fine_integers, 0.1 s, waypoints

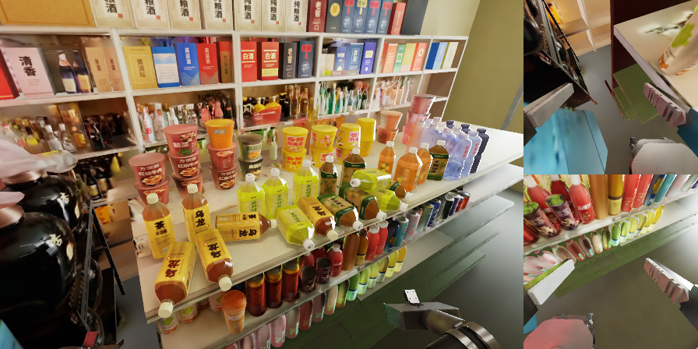R 537 -427 -86, 73 -2 -68, -1 -100 2, 78. L 505 436 -160, 73 2 -68, 1 -100 -2, 78. Base. Camera 68 0 604, 89 -4 -46, -4 -100 0
53654,-42735,-8585,28581,-9,12498,7778,50468,43616,-16008,-28565,30,-12499,7775,0,0,0

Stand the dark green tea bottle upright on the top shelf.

53686,-42742,-8562,28579,2,12476,7752,50436,43588,-16032,-28570,49,-12482,7767,1285,-700,210
